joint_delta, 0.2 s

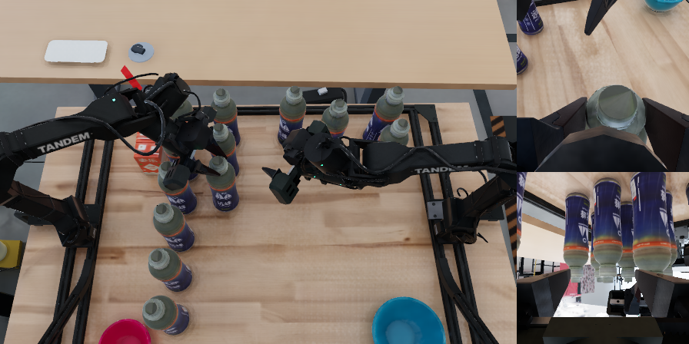R joints -6 87 65 -13 22 15, 114 -28 224, 46 71 -53, -84 55 0, 76. L joints 30 79 68 -39 35 35, 91 99 235, -24 -73 -63, -95 31 0, 39. Camera -293 4 1018, 42 1 -91, -1 -100 -1

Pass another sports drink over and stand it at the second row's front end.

R500500500500500500501 L499493493499498502461
